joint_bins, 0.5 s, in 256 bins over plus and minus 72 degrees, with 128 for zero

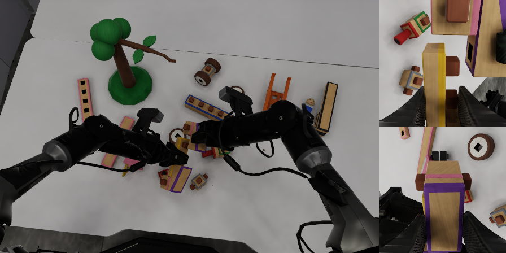R joints 22 107 -80 47 60 -6, 327 -19 199, -2 68 -73, 9 -73 -68, 31. L joints -26 97 -56 -64 44 34, 286 30 161, 7 -74 -67, -25 -66 71, 26. Camera 108 -23 870, 34 5 -94, 15 -99 0

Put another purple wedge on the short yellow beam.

131 130 126 127 126 131 51 128 128 128 128 128 128 40
